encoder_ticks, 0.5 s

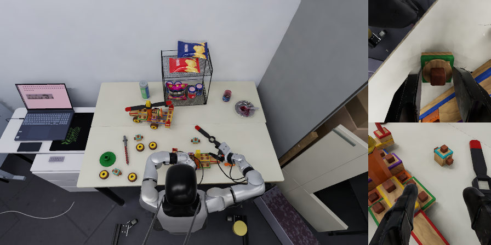R joints -54 -88 83 2 77 -16 32, 312 -189 104, 55 67 -50, 77 -63 0, 45. L joints -86 14 -88 12 29 -49 -68, 192 -40 18, 0 0 -100, 70 72 1, 30. Camera -157 8 1169, 53 -2 -85, -1 -100 2
1431,1042,2989,2066,2925,1871,2407,45,1065,2204,1044,2183,2377,1485,1280,30

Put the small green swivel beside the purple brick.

1404,974,2979,2029,2882,1861,2464,46,1066,2206,1044,2177,2377,1488,1276,46
